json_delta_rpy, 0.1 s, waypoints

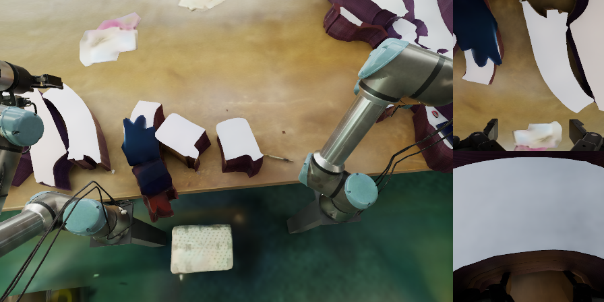R 513 -793 22, 1 -41 -91, -100 -2 0, 64. L 375 529 430, 49 0 -87, -1 100 0, 87. Camera -180 3 1058, 41 -3 -91, -9 -100 -1

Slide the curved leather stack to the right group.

{"right": {"position": {"x": 0.0, "y": 11.6, "z": 6.3}, "rotation": {"roll": -0.1, "pitch": -0.1, "yaw": 0.2}}}
